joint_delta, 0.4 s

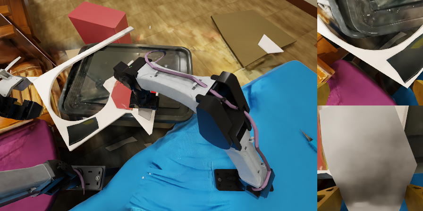R joints 53 138 117 -69 -1 58, 283 61 37, -1 0 -100, -9 -100 0, 65. L joints 42 84 67 -65 12 55, 228 468 146, 24 -7 -97, -23 -97 2, 90. Camera 53 -1 574, 40 1 -91, 1 -100 0

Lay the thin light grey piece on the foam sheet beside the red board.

R506517487525504508483
